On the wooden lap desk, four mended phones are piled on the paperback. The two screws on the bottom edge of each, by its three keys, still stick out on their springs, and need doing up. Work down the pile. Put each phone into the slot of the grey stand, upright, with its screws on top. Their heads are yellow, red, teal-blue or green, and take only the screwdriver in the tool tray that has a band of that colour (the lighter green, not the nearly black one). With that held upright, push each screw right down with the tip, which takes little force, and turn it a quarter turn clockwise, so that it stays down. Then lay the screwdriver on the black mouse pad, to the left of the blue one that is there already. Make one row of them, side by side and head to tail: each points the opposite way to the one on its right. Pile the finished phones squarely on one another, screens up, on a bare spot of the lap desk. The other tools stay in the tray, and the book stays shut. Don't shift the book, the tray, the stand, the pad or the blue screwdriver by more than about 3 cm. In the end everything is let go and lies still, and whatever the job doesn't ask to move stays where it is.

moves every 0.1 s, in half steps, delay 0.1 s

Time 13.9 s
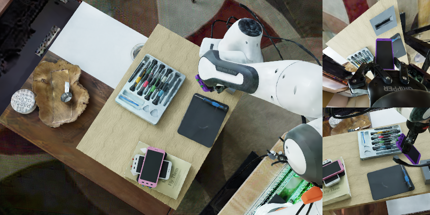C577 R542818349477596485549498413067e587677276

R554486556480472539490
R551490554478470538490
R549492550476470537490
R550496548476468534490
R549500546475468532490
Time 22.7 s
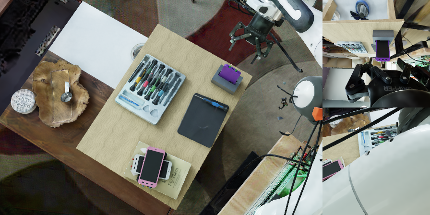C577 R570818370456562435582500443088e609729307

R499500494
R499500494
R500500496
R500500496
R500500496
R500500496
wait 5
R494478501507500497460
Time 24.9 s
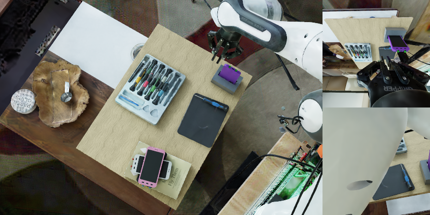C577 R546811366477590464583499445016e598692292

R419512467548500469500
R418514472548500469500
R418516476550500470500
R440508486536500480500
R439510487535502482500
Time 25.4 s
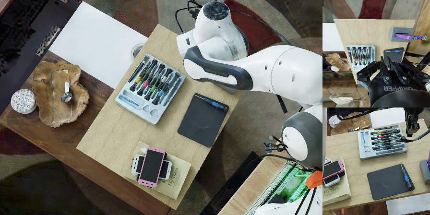C577 R531815359497600491584497446017e585682282

R435514494538502482500
R448512500532502487500
R430518491533500486500
R423520491537500483500
R434516496532500487500
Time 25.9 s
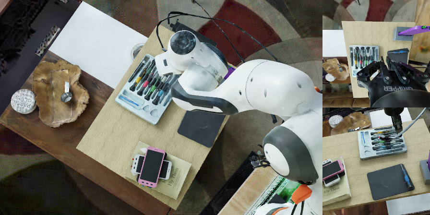C577 R522818356511599511584497446017e575681278

R421524490532500487500
R416534491535500487500
R428534497528500489500
R419546496530500486500
R415550500532500483500
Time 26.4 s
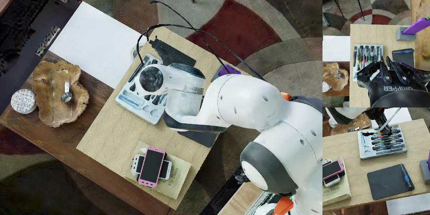C577 R511821351522592531584498446017e563683274

R425546506530502483500
R418556502530502483500
R417564504532502483500
R420566506532500483500
R426570505529500485500
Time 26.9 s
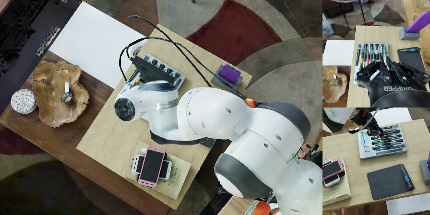C577 R501828348532582547584499446017e550690273

R436568507522500488500
R448562512519500493500
R455556514516502494500
R461548513512502496500
R465538511511500498500
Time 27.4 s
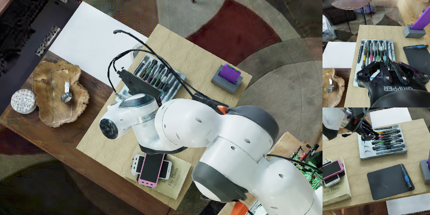C577 R494837347537574556584498446017e539700272

R467534510508500498500e464546496
R471532508508500498500
R473534504506500499500
R473536502
R474538500
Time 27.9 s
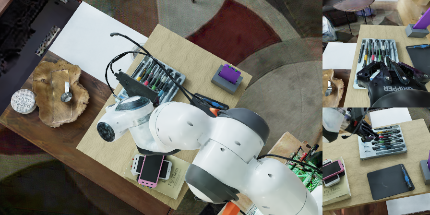C577 R492840348538572558585499447017e536704272

R476532501
R476526501
R478522500
R478520500
R481518500
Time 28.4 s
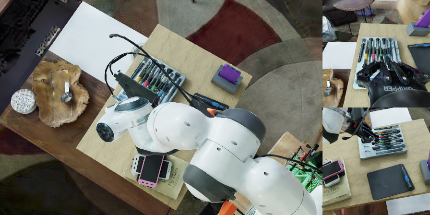C577 R491843348538572559585499447017e535706272

R488514500
R494506501
hold
R502496501
R503496499
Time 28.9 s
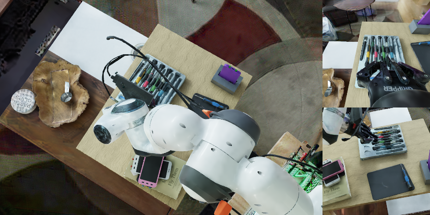C577 R489845348538571560585500447017e533709272

R504496498
R505498496
R503498495
R503498495
R505498496
R505498496
R503498495
R511504502
R516510505
R515510507
R512516508
R506520506
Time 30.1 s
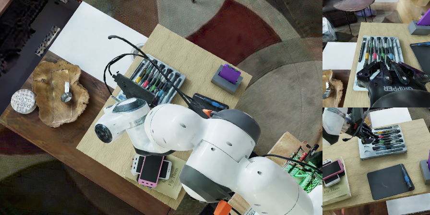C577 R490845349539570559584499446017e533709272

R502522504
R500526504
R498528503
R495528504
R493526507
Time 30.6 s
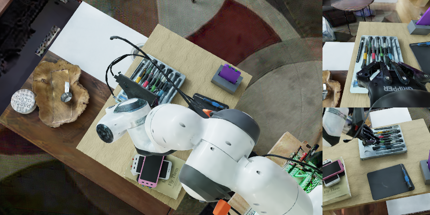C577 R492847349540570559584498446017e533710273

R490524508
R489524510501496506500
R488520511501496506500
R488520511501496506500
R486520510501496506500
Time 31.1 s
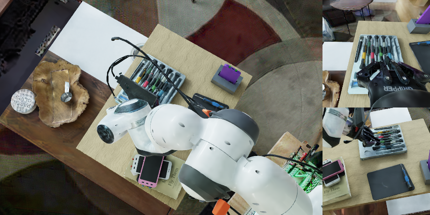C577 R493848348540570559583498445017e533711273

R486520510501496506500
R486520510501496506500
R486520510500496504500
R486520510500494504500
R490520508
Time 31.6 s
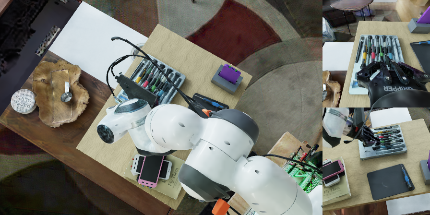C577 R492849349539570559584499445017e532711273

R497514505
R498504503
hold
hold
hold
